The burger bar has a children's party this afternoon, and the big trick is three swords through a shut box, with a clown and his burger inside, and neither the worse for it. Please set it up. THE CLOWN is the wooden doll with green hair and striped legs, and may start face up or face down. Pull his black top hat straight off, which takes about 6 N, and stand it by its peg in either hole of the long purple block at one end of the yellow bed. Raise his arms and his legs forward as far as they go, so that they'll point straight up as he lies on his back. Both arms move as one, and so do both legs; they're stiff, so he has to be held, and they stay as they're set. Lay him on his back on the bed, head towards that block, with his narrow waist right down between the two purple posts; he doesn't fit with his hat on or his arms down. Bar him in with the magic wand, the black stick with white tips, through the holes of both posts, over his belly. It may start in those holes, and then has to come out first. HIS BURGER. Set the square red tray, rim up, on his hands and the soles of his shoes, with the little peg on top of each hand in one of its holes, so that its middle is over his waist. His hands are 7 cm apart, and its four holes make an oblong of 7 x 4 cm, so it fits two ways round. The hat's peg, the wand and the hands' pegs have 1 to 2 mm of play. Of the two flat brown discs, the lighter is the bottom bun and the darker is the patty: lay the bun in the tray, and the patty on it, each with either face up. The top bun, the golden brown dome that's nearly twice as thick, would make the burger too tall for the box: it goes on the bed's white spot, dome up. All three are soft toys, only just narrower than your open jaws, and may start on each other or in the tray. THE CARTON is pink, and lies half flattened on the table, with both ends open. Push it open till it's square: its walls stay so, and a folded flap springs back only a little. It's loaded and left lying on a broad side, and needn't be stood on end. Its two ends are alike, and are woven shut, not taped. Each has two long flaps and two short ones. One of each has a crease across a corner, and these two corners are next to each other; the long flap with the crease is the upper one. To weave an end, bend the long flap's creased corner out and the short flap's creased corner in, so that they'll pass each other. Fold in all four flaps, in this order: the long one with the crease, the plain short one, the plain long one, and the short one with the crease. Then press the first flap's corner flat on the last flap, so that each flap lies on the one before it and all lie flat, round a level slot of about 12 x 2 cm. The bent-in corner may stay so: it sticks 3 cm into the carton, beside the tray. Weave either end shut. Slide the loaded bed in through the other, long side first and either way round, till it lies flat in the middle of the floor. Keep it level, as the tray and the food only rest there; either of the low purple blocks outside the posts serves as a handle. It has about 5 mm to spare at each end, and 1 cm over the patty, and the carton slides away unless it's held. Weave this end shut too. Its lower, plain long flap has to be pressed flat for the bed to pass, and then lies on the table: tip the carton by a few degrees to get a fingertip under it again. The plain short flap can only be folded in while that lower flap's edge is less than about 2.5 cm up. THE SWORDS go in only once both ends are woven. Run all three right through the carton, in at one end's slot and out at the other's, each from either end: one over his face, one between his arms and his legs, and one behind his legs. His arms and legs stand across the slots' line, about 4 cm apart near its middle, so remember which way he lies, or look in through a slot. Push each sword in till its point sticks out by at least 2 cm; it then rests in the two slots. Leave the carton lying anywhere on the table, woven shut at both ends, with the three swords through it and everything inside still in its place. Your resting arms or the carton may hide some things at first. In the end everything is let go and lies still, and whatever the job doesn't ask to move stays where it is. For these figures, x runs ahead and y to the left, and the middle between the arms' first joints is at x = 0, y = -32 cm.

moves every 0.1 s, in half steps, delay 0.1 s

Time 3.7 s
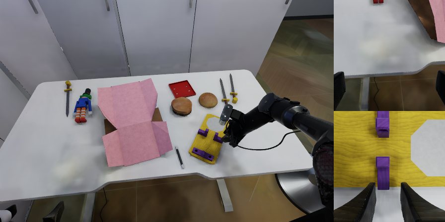C549 R554644339469594517547499588026 L423615273491560579600505507099

R493520493
R493518493
R491520493
R491524493
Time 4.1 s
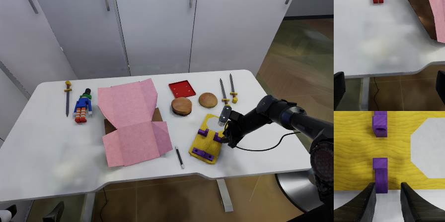C549 R554646339469594517547499588026 L423615273491560579600505507099

R489526493
R491524491
R493524491
R495514490
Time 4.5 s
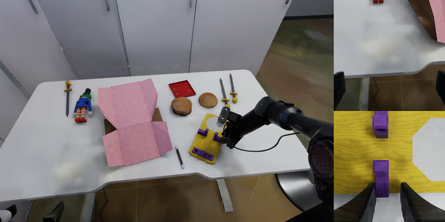C549 R553648339469594517547499588026 L423615273491560579600505507099

R495508490
R495508490
R495508490
R495506492
